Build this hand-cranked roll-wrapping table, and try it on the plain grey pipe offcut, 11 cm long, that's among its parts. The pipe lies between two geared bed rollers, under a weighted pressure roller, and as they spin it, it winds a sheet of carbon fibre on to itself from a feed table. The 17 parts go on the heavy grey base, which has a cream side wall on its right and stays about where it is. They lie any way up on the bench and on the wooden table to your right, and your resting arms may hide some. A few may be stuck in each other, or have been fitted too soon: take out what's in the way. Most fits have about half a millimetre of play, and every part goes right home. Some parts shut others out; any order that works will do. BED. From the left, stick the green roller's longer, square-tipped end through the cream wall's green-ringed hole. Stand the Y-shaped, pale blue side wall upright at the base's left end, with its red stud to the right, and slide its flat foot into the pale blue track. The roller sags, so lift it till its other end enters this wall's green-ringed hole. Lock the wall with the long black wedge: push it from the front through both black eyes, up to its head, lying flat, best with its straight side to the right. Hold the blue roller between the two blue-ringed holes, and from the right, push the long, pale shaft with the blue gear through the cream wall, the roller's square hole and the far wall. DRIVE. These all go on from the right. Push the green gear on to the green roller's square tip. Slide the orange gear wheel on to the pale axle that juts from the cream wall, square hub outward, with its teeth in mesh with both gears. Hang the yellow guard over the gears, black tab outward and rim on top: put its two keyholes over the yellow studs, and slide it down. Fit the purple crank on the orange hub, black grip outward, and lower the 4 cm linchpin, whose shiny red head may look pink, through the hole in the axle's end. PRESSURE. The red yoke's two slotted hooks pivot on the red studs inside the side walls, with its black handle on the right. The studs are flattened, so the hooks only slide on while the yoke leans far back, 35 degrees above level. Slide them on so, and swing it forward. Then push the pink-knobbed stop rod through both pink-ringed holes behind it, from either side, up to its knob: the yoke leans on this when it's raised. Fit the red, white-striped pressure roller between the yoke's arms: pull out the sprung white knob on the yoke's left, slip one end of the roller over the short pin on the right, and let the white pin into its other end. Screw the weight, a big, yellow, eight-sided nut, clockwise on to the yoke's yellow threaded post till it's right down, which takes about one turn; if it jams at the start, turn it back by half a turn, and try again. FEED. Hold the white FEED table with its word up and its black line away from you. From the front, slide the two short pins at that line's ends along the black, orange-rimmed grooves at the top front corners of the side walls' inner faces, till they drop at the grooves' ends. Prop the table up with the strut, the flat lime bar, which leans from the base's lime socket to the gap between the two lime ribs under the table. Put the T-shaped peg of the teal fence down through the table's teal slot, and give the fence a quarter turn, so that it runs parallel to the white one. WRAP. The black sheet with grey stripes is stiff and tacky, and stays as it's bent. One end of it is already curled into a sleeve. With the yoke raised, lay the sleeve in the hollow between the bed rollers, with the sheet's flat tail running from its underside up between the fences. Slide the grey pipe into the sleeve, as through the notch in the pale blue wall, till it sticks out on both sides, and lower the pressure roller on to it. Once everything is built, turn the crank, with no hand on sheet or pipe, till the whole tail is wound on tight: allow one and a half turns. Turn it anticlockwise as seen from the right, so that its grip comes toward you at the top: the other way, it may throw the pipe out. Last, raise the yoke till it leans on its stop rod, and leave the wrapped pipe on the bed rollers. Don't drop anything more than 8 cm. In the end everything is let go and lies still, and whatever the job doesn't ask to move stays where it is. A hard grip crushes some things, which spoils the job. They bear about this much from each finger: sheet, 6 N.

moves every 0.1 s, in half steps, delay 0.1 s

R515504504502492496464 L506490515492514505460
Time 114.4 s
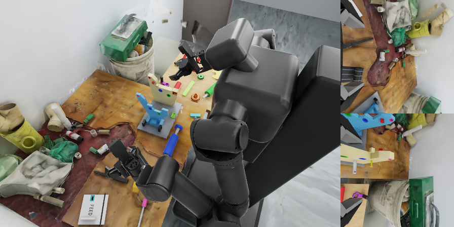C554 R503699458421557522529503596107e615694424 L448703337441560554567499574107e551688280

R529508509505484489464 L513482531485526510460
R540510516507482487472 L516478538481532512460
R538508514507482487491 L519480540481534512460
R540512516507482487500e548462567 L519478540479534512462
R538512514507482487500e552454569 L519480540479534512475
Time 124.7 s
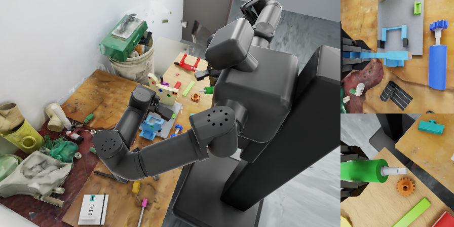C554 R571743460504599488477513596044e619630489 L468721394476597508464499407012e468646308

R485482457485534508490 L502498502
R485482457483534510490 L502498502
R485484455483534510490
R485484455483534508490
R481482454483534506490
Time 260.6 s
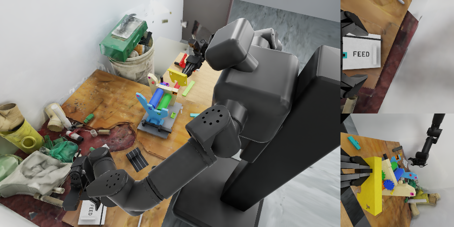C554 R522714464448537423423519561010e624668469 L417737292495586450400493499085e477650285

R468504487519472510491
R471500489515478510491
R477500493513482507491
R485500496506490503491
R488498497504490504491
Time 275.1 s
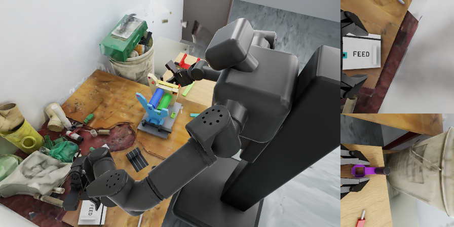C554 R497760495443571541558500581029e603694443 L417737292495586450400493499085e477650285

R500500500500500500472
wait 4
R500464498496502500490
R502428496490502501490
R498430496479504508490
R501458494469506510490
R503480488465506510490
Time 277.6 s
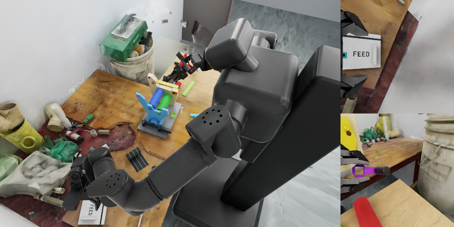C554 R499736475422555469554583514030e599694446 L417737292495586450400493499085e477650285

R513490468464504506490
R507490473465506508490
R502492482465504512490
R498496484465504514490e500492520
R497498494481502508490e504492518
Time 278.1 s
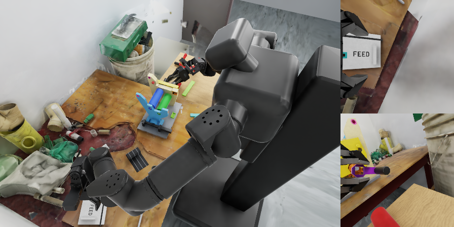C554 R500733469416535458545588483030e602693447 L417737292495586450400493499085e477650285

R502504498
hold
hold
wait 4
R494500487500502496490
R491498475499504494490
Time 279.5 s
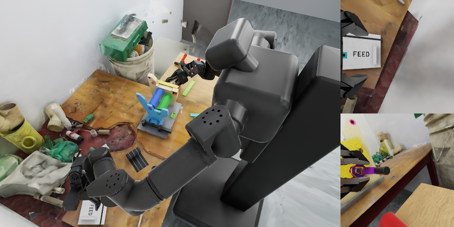C554 R498733463417538459548585480030e604694443 L417737292495586450400493499085e477650285

R498500484500500496490
R499500490
R497500490
R497502490
R499502492e508496503
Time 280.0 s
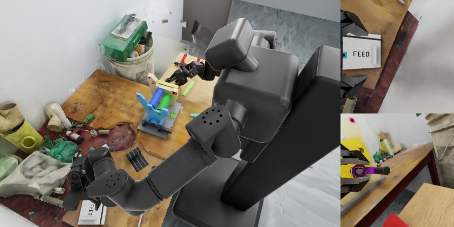C554 R497733461417539459549585481030e606693443 L417737292495586450400493499085e477650285

R500500496e509496505
hold
hold
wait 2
R500500498500500498490
R500500498497500494490
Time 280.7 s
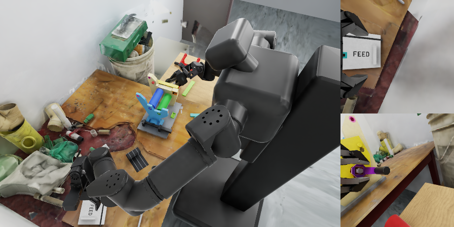C554 R497733461418539459550584480030e607693443 L417737292495586450400493499085e477650285

R500500498497500492490
R500500498497500492490
R500500498497500492490
R500500498497500492490e507494511
R500500498497500494490e510494513
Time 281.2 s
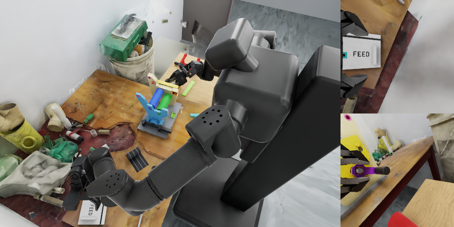C554 R497733460420544458556580477030e607693443 L417737292495586450400493499085e477650285

R502500498499498492490
R502500498497500492490
R500500500497500492490
R500500498497500492490
R500500498497498492490
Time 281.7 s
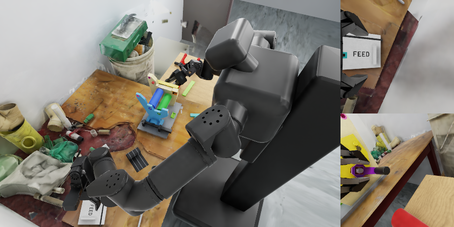C554 R497733460423548457561575475030e608692445 L417737292495586450400493499085e477650285

R500500498497498492490
R500500498497500492490
R500500498497500494490
R500500498497500494490
R500500498497500492490
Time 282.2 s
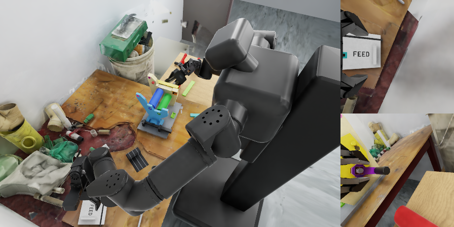C554 R497733460426551456565571473030e607692445 L417737292495586450400493499085e477650285

R500500498499498492490
R500500496499498492490
R500500498497500492490
R500500498497500492490
R500500498497500492490
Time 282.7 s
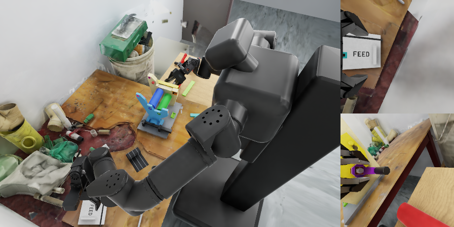C554 R497733460430555455570565472030e607692446 L417737292495586450400493499085e477650285

R500500496497498492490
R500500496497498492490
R500500498497500492490
R500500498497500492490
R500500498497500492490
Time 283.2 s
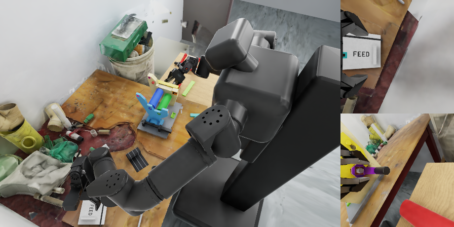C554 R497733459434559453574560470030e606692446 L417737292495586450400493499085e477650285

R500500498497498492490
R500500498497498492490
R500500498497500492490
R500500498497500492490
R500500498497500492490
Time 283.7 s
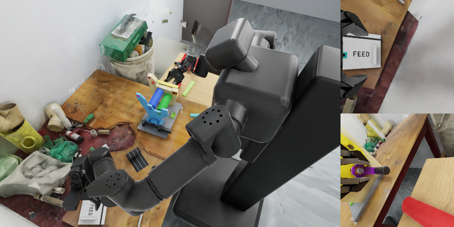C554 R497734459438562451578554469030e605692447 L417737292495586450400493499085e477650285

R500500498497500492490
R500500496497498492490e502492518
R500500496497498492490e504490522
R502500500499500492490
R502500498497500492490
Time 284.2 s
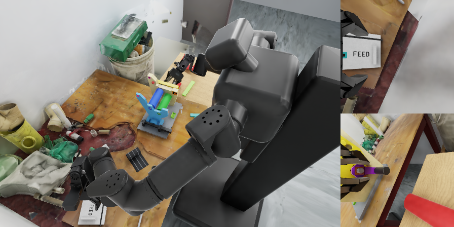C554 R497734459442564450582547467030e604691450 L417737292495586450400493499085e477650285

R500500498497498492490
R500500498497498492490
R500500498497500492490e502490522
R502500498497500492490e505488526
R502500498497498492490
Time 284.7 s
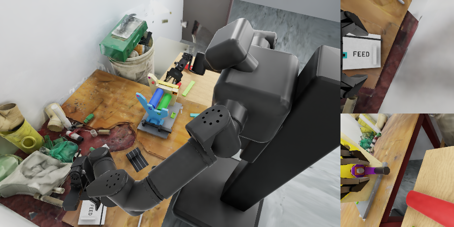C554 R497734458447567448585541466030e604690452 L417737292495586450400493499085e477650285

R500500498497498492490
R500500498497500492490
R500500498497500492490
R502498498497500492490e500490520
R500498496497498492490e500488522
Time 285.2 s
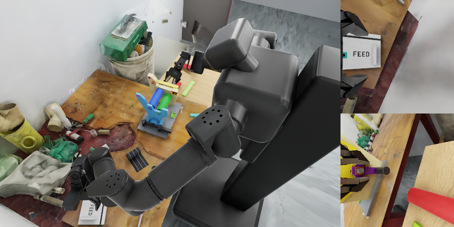C554 R498734458451569446587534464030e603689455 L417737292495586450400493499085e477650285

R500500496497498492490
R500500496497498492490
R500500496497500492490
R500498496497500492490
R500498496495498492490e496490517
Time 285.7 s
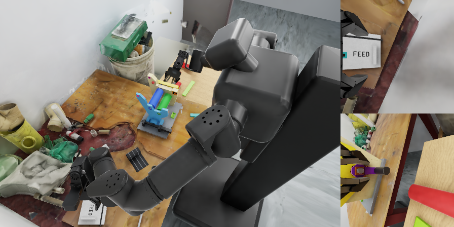C554 R498734458456571445589527464030e601688458 L417737292495586450400493499085e477650285

R500498496e500492516
R500500496
R500500496
R500500496
hold
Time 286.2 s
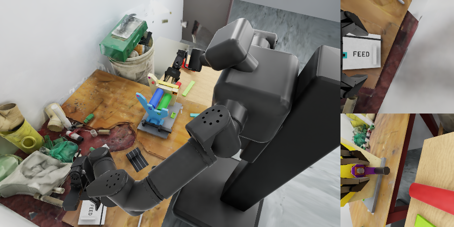C554 R498734458458571443590525464030e601687459 L417737292495586450400493499085e477650285

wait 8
R500500496500500500514
R500500496500500500514
R500500498500500500512
R501500506
R501500506
R501500506
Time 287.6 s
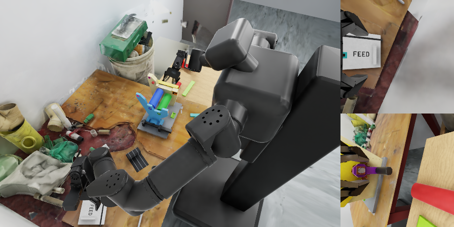C554 R497734458458571443590525464042e601686460 L417737292495586450400493499085e477650285

R500500504
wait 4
R517472522
R533446543
R527470563505508491528
R516506567506516485528
R508516555504514485518
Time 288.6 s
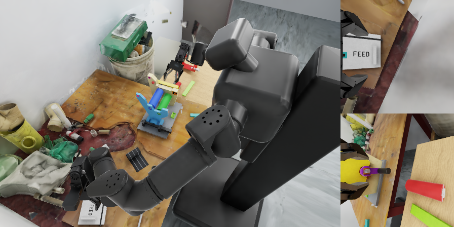C554 R502729469459574447589521460066e603683463 L417737292495586450400493499085e477650285

R506522556504514485500
R505530560506516483500e487486524
R504532556506516483500e487484524
R507530560506518483500
R511530561506520483500
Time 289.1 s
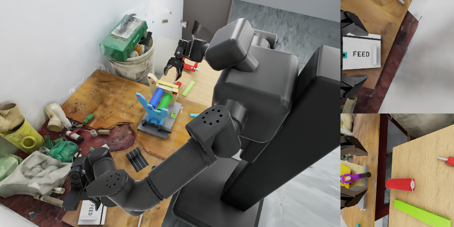C554 R504736484463583457584511448069e601681468 L417737292495586450400493499085e477650285

R511526559506518485500
R513524561508516485500
R517522564508518485500
R517520561506518485500
R521518560508518485500e490480521
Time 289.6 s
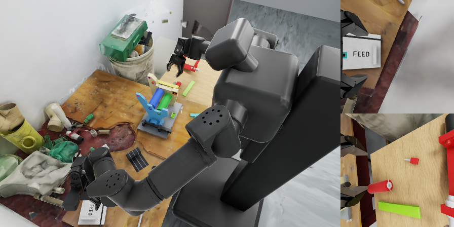C554 R509742500469590469575503434069e597678471 L417737292495586450400493499085e477650285

R523514562508520485500e493478523
R523512558509518487500
R512508533505510493500
R511506527503508494500
R513506531503508494500
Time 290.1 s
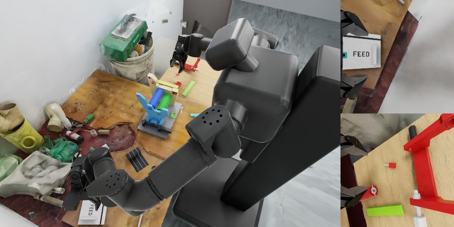C554 R513745512474594478566501425069e595675475 L417737292495586450400493499085e477650285

R513504529503508494500
R511502523503508494500e498484514
R508502517502506496500e498484514
R508502515504504496500
R505504511
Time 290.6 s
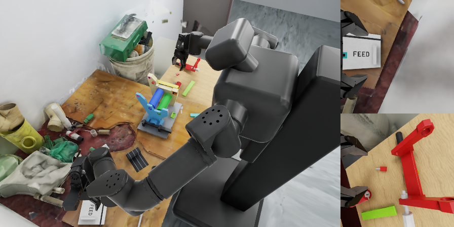C554 R516746518478596483561500421069e594673477 L417737292495586450400493499085e477650285

R503502512502502498500
R506502513502504498500
R505502511502504498500
R505502508
hold
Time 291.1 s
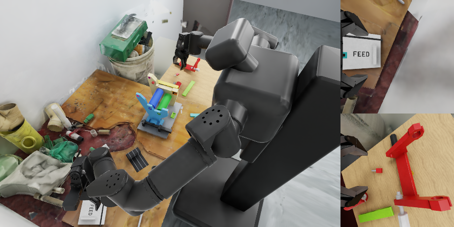C554 R517746520479597485559500420069e593673477 L417737292495586450400493499085e477650285

hold
hold
hold
R493524495500500498471
R489544491500500498471
R488542485498498500480
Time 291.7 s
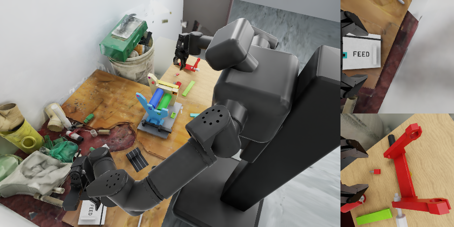C554 R517751520480597485559500419045e592673477 L417737292495586450400493499085e477650285

R491532491498500500495
R493528495
R493526491
R493522493
R493518495
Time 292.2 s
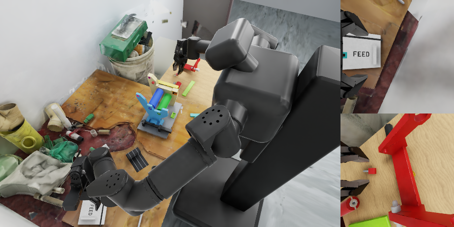C554 R515758519480597485559500419041e588675475 L417737292495586450400493499085e477650285

R495512494
R495510494
R495512494
R495514494
R495514494
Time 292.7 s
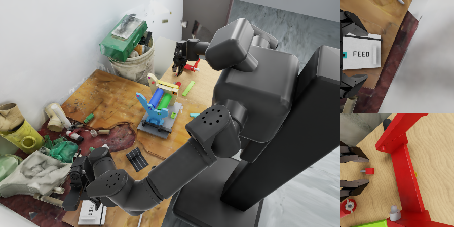C554 R515761518480597485559500419041e586676474 L417737292495586450400493499085e477650285

R495508494
R498504496
hold
hold
R498500496
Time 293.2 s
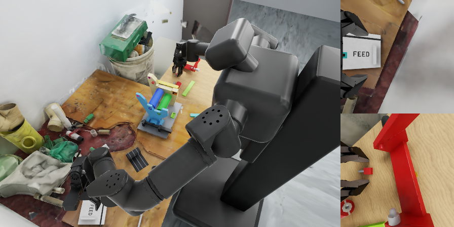C554 R514762518480597485559500419041e585676474 L417737292495586450400493499085e477650285

R498500496
hold
hold
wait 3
R500500500500498500460
R500500500500500500460
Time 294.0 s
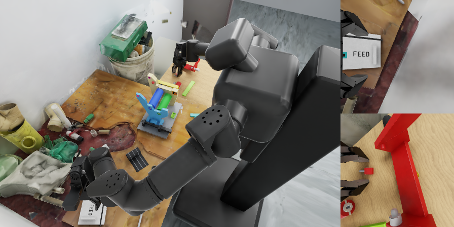C554 R514762518479597484560500420028e585676474 L417737292495586450400493499085e477650285

R502500500500500500473
R500500500500500500486
R500500502500500500486
R500500502500500500486
hold
hold
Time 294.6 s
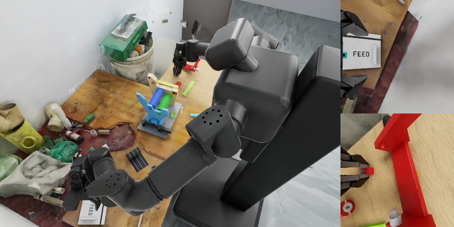C554 R514762518479597484559500420016e587676474 L417737292495586450400493499085e477650285

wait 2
R500464496502496504490
R497428494507492505490
R497438490515484510490
R494466481522476516490
R497488474524474517490
R497494476524474517490
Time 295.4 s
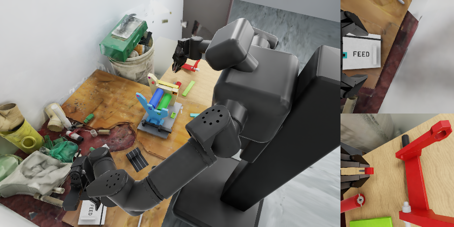C554 R512750515470595495570518431016e598675474 L417737292495586450400493499085e477650285

R499498476522474516490
R497498476522474516490
R495498476522474518490
R495498474522474518490
R495496476522474516490
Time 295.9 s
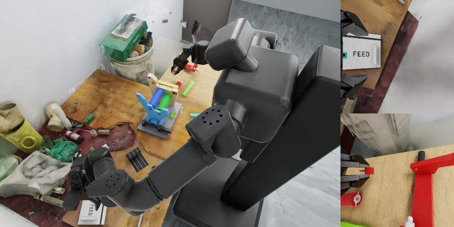C554 R509749509455589505579543456016e609673473 L417737292495586450400493499085e477650285

R493494477522472516490
R493492477520472518490
R493494475520472518490e524492495
R493494477520472516490e518494496
R489492477518474516490
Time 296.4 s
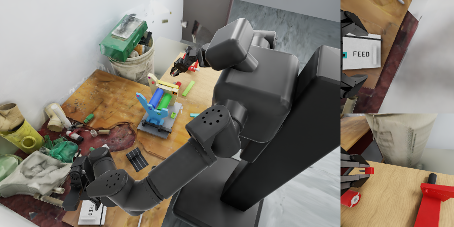C554 R506747503439579508577562486016e615670473 L417737292495586450400493499085e477650285

R489488477518472518490
R489488475518470518490
R492492479518472516490
R492492481518472516490
R492492479518472516490
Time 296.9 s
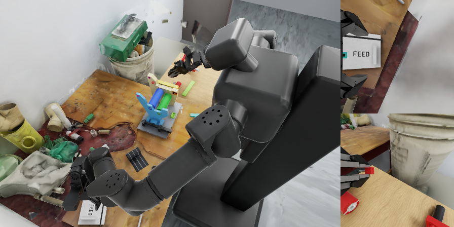C554 R503743497425566503565574517016e617667474 L417737292495586450400493499085e477650285

R494490481520472518490
R494488481518472518490
R496490482518472516490
R494490485518472518490
R494488485518472520490
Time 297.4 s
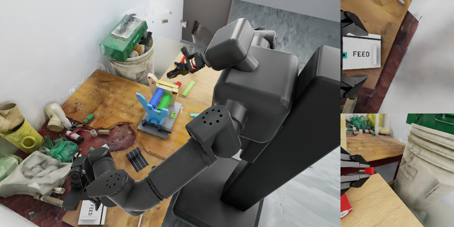C554 R501740492415552492543578545016e617665476 L417737292495586450400493499085e477650285

R498488484518474518490
R498488486518474518490
R499488488518472520490
R499488490518474520490
R499486490518474520490
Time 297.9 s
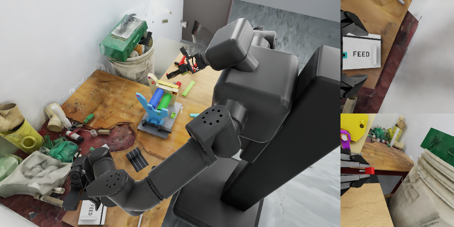C554 R501737488411539477515574566015e615665477 L417737292495586450400493499085e477650285

R498486486516474520490
R498486486516474520490
R498486486518472520490
R498486486518472520490
R496486484516474520490e483520490
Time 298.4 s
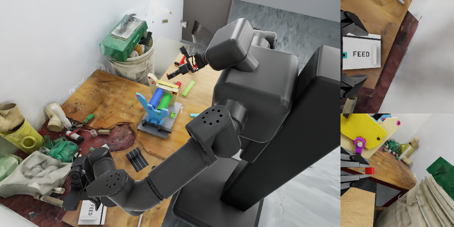C554 R501734483413528459483561577015e612667477 L417737292495586450400493499085e477650285

R496486482516474520490e483522490
R496484484516474520490
R496484482518472520490
R496486478516472518490
R493484477516472518490
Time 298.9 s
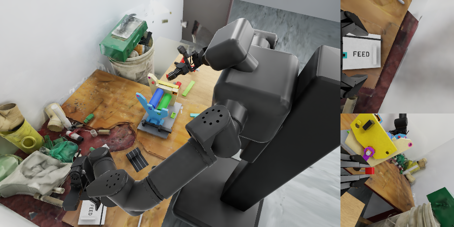C554 R501731478422522441453544577016e606671476 L417737292495586450400493499085e477650285

R493484475516470520490
R493482471516470518490
R493484471516470518490
R492482469516470518490
R490484467516470516490
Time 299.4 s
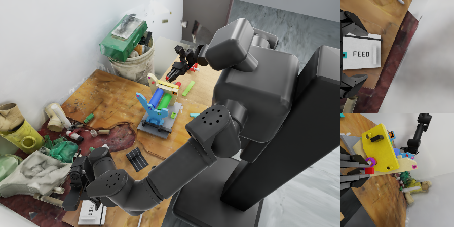C554 R500727470438521424428523565016e599674475 L417737292495586450400493499085e477650285

R492484469516472516490
R491486475514478515490
R496488478509482511490
R497492488505488506490
R497494490505490506490
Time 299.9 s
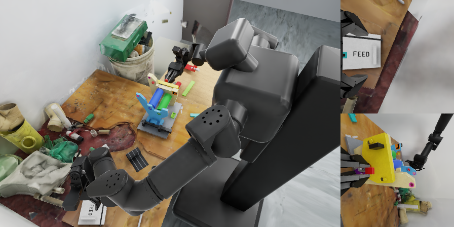C554 R499725464451523416415509552016e593675475 L417737292495586450400493499085e477650285

R497494488507490507490
R496494486505490508490
R498494486505488506490
R498494486507488505490
R497492488505490506490
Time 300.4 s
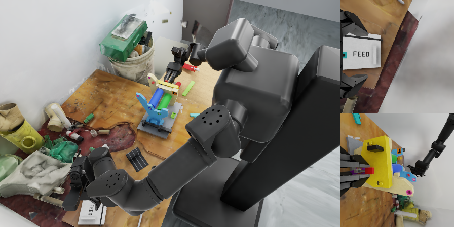C554 R499724461458526413410502544016e590675475 L417737292495586450400493499085e477650285

R497494492502494504490
R498498496
hold
hold
R500504502504500500490
R500510502506502499490
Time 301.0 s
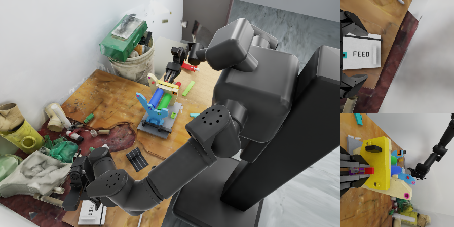C554 R499724460460527412409500541016e589675475 L417737292495586450400493499085e477650285

R500506502
R502508500502500500490
R502512502504500500490
R500512500
R500510500
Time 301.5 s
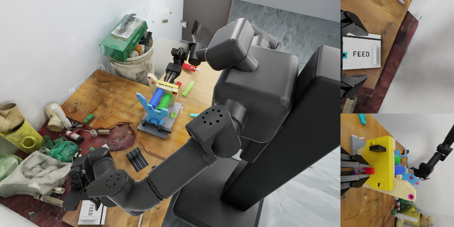C554 R499726460460530414409499542016e589675475 L417737292495586450400493499085e477650285

R500506500
R500504500
hold
hold
R500508502
R500514502
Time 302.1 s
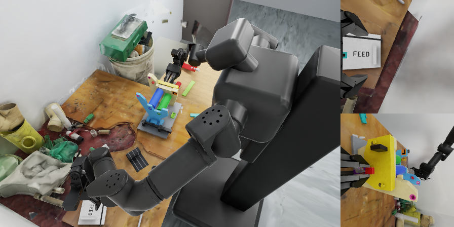C554 R499727460460530413409499542016e588676474 L417737292495586450400493499085e477650285

R500516502
R500512502
R500512502
R500514502
R500508502
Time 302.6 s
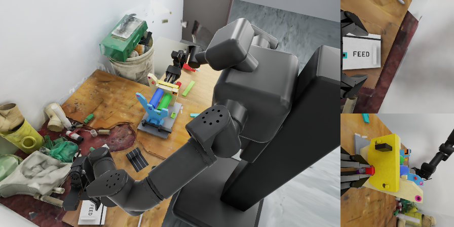C554 R499731460460530414409499542016e586677473 L417737292495586450400493499085e477650285

hold
hold
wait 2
R500500502500500500514
R500500502500500500508
R500500502500500500505
